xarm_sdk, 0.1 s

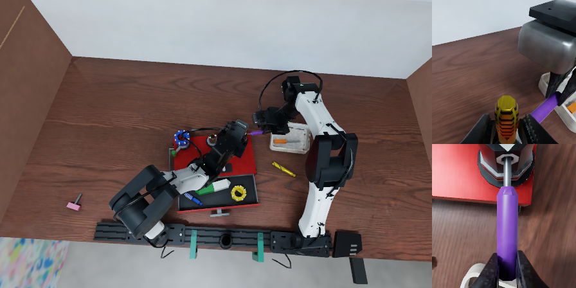R 397 -121 98, -11 42 -90, 97 24 0, 13. L 364 -24 155, 83 -46 -32, -47 -88 4, 15. Camera -15 52 931, 38 1 -92, 7 -100 1
right.set_servo_cartesian([397.4, -121.1, 98.5, -179.7, -25.4, 104.0])
right.set_gripper_position(112)
left.set_servo_cartesian([364.1, -23.9, 155.3, 173.2, -71.2, -21.9])
left.set_gripper_position(127)

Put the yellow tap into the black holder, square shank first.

right.set_servo_cartesian([397.7, -118.3, 98.6, -179.4, -26.0, 104.4])
right.set_gripper_position(0)
left.set_servo_cartesian([366.6, -23.0, 151.6, 171.0, -70.4, -19.7])
left.set_gripper_position(0)
